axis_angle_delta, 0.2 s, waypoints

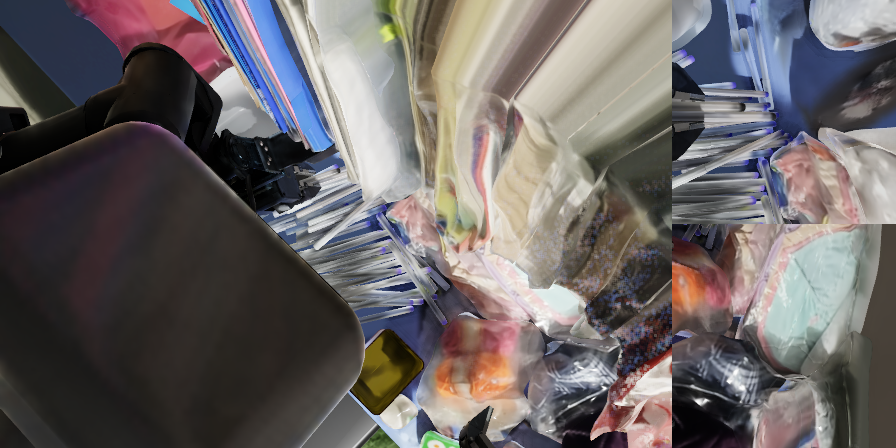R 223 -307 160, 80 21 -57, 25 -97 0, 106. L 251 113 110, 43 -21 -88, -44 -90 0, 15. Camera 138 -60 929, 12 12 -98, 71 -71 0

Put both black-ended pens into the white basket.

right position: 0.0 0.0 0.0; rotation: 0.36 0.66 0.66 0.1; gripper: 10.6
left position: -1.2 3.4 0.9; rotation: 0.94 0.15 0.32 0.6; gripper: 0.0
